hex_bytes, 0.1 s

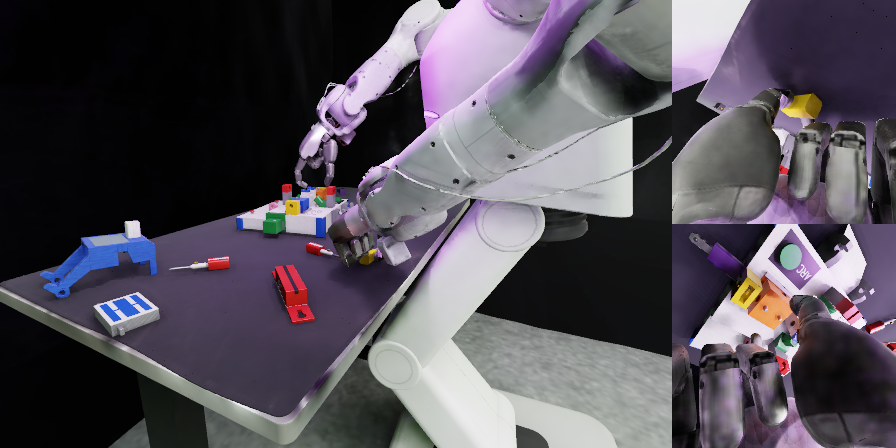R -54 140 968, 13 99 -4, 95 -13 -30, 53, tips -44 -63 202, -42 -125 201, -18 -75 99, 1 -78 90, 19 -87 80. L 66 233 628, 21 88 42, -90 0 44, 17, tips -41 83 194, -40 109 195, -17 75 101, 3 76 93, 21 82 84. Camera 243, 0 26 97, 100 0 0

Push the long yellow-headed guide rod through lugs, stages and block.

8008008008008008006908008008008008008008008008008008008008008008007DA8007BB800800800EDA800800800800800800800800800800800800800800800
